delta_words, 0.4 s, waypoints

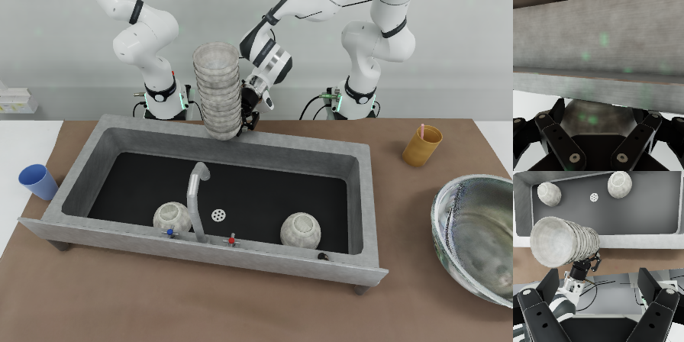R -235 370 759, 23 93 -30, -95 28 13, 87. L -89 760 704, -47 10 -88, 88 1 -47, 87. Camera 895, 1 81 58, 100 -2 0

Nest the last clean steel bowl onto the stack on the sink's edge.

R down 1 tipaway 0 open 1 L right 19 up 8 away 22 tipaway 0 open 1
